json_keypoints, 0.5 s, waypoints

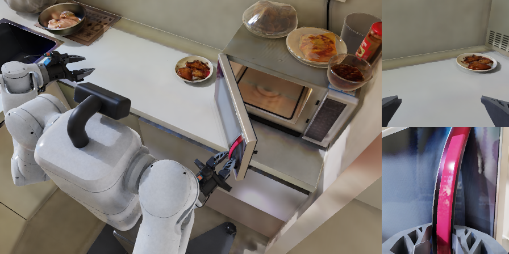R 268 -255 141, 95 -27 14, -27 -96 1, 20. L 357 411 191, 89 -35 -28, -37 -93 -1, 79. Camera -205 -362 951, 52 28 -81, 47 -88 0
{"right": {"points": [153.4, -222.4, 123.7, 273.1, -235.4, 140.8, 262.3, -273.7, 141.1]}, "left": {"points": [249.9, 453.6, 225.1, 338.7, 365.6, 190.5, 375.2, 457.4, 191.7]}}

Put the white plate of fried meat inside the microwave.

{"right": {"points": [151.1, -220.5, 122.0, 273.5, -225.0, 138.9, 256.9, -282.1, 138.8]}}
